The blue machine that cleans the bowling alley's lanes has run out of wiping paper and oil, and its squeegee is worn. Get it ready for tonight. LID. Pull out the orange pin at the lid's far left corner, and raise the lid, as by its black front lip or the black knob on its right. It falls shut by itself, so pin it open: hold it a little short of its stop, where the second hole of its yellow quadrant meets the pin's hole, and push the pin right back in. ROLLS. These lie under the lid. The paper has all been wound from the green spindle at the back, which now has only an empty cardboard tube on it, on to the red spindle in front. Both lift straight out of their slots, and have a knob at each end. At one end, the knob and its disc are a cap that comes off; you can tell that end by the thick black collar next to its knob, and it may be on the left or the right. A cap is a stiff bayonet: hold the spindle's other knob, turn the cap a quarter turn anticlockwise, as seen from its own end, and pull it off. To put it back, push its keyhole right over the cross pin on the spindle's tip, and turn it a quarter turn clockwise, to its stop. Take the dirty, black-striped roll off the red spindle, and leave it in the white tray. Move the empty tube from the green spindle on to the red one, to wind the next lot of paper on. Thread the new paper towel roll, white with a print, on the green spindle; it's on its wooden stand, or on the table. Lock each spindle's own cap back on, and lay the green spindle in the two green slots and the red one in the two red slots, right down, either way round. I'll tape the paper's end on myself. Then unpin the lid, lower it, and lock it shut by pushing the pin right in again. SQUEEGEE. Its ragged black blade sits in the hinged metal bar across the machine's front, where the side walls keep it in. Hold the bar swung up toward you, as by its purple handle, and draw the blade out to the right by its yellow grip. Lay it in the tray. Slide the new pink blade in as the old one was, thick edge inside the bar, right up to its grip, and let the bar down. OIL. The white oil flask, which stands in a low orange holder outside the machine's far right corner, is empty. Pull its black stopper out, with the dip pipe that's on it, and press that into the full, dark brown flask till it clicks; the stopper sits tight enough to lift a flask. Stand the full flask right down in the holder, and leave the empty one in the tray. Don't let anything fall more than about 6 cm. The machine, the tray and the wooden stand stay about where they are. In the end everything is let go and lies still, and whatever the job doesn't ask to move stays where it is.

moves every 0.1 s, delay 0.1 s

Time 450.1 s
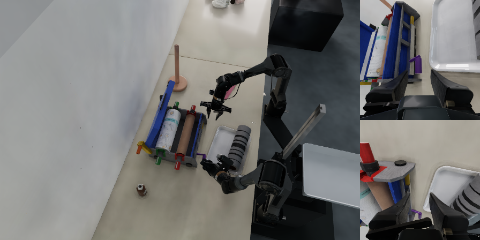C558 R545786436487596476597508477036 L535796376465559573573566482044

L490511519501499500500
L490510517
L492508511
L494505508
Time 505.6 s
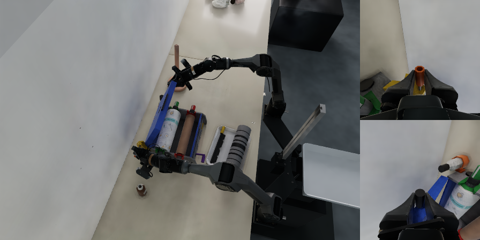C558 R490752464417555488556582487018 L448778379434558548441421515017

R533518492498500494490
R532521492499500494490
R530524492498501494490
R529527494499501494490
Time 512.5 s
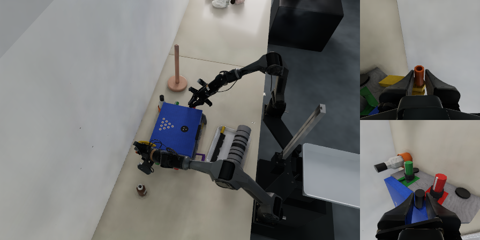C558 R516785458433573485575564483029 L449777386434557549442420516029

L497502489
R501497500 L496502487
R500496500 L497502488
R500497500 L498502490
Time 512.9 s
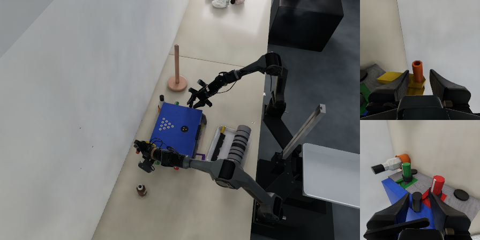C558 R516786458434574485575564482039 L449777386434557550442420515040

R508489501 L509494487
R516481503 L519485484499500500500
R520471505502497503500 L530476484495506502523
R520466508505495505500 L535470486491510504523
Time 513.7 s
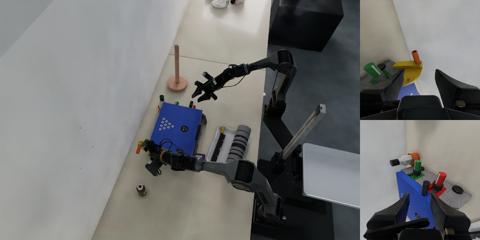C558 R521772460429569485570571495039 L463764378438559552450419533062

R496479509515490509500 L541488501484521505500
R493480510515490509500 L541489503485522505500
R490485509515490508500 L540491505485521506500
R486486508514489508500 L540493507485522506500
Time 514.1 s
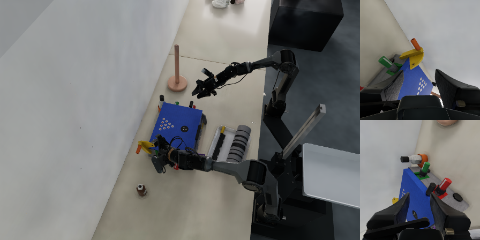C558 R520768462426565486564576516039 L475757378445563555466423554062

R482489507514488508500 L539495509486522506500
R480494508515488507500 L539496512486523506500
R479500507515488505500 L538498514487523506500
R478502507515488505500 L538499514487523506500
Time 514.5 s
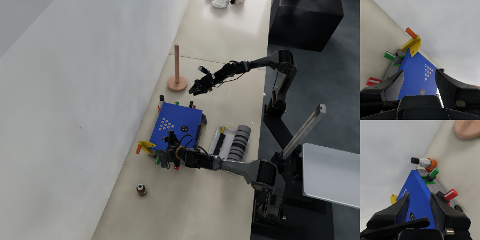C558 R514765463422561486553576539039 L486753380453567557489431571062

R477505508515488504500 L537501515488523506500
R477506509515488504500 L536502515488523506500
R477507509515488504500 L535503516489523506500
R478508509515488504500 L535504516489523506500
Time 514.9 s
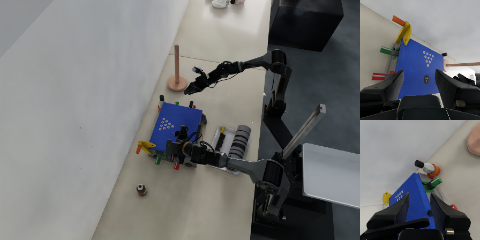C558 R508767465422561485544570555039 L495752383459569560510438578062

R480507510516489504500 L535506515489524506500
R481506511516490504500 L534507515489524506500
R482505512517490505500 L534509513489524506500
R483504513517491505500 L533509513490524506500
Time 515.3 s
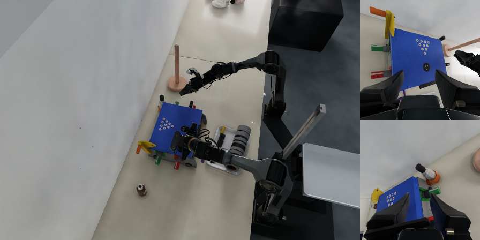C558 R502770467422561486533561572039 L504752388468572561534448579062

R484503514517491505500 L533511511490524506500
R484501514517491504500 L533511510490524506500
R484500513517491504500 L534512508490524506500
R485500512517491505500 L534513506490524506500
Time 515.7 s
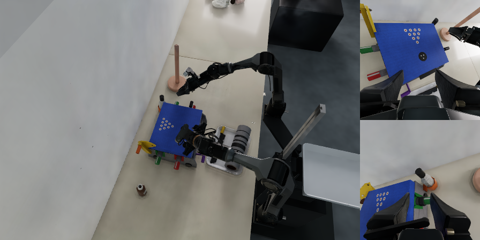C558 R497772470421560487522548585039 L513754391477576561557459572062

R486501510518490505500 L533514505490524506500
R486501508517489504500 L533515503490524505500
R485500507516489505500 L533515502491524505500
R485501506516489505500 L533516501491524505500
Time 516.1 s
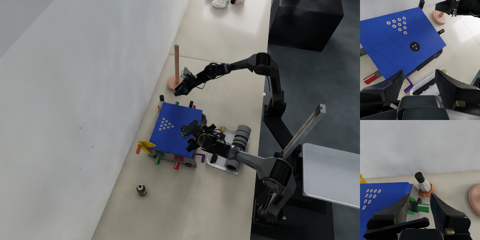C558 R493773471420558488509532594039 L521757393486580559576471558062

R485502503516488505500 L533516500491524505500
R484502500515488505500 L533516499491525505500
R483503497514487505500 L532516498490525505500
R482504495514486506500 L532517497490525504500
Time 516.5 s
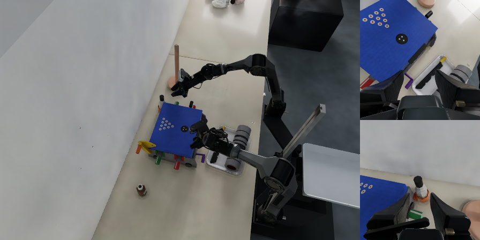C558 R488774472419557487495514599039 L530761393494583555590481539062

R483504493512487506500 L532517496490524504500
R484504493511488506500 L532517495491524504500
R489501494507492504500 L531517495491524504500
R493498496503495502500 L531517495491525504500
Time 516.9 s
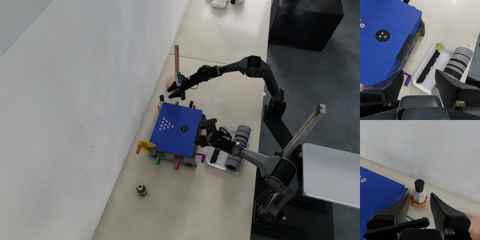C558 R483777471418555485481500598039 L538765393501587548598490516062

R496496497 L530517494491525503500
R497496497 L529517494491524503500
R498497497 L522513494493517501500
R498498497 L520512494493515501500
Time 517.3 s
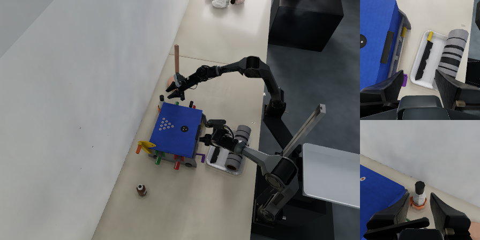C558 R482777470418555483478497598039 L546769392507591540599497489062

R499498498 L519511494493514501500
L519511495493515501500
L517510495494512500500
L515510495495511500500
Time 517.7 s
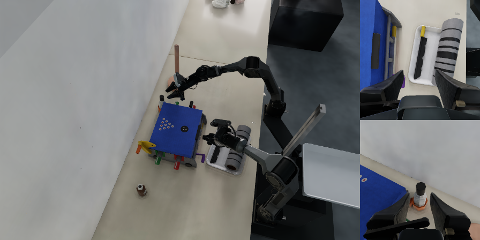C558 R482776470418554482478498597039 L549771392509593536598499478062

L515510494495510499500
L515510494494510499500
L515509494494511499500
L513509494495509499500
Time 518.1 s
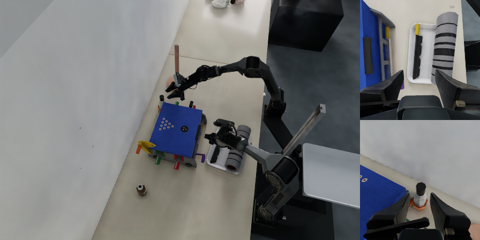C558 R482776470418554482478498597039 L551772391511594533595500469062

L511508495495506499500
L508507495496503498500
L507506496496502498500
L507506496497502498500
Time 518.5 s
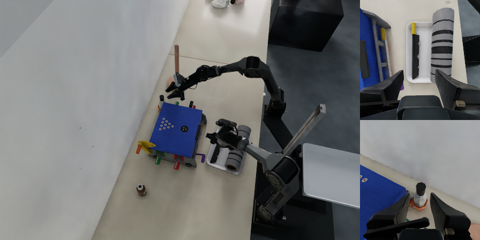C558 R482776470418554482478498597039 L553773391511594531593501464062

L507506496497502498500
L506505497497501498500
L504503498
L502503499
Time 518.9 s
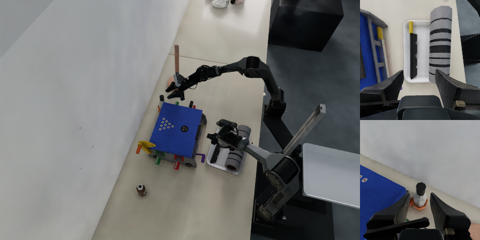C558 R482776470418554482478498597039 L554774390513595529593499462062

hold
hold
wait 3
R490507499
R479513498500501501500
